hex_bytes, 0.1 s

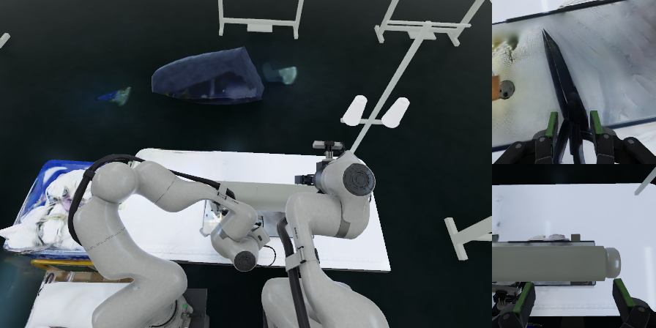R 247 798 450, 0 87 49, 100 1 0, 90. L 39 1178 404, 6 82 56, 98 5 -17, 42. Camera 1197, 2 84 54, 100 -2 0

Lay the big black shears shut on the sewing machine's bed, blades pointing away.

800800800800800800010800800800802800809655
